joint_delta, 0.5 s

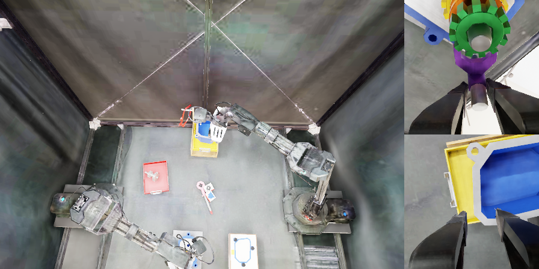R joints -36 20 -22 10 74 -29, 285 -24 219, 6 35 -94, 99 -17 1, 24. L joints -26 24 -1 -13 75 -62, -235 113 85, -14 21 -97, -78 -62 -2, 16. Camera -167 16 1135, 44 0 -90, 2 -100 1

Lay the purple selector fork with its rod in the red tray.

R500500500500500500501 L525411558588578297484
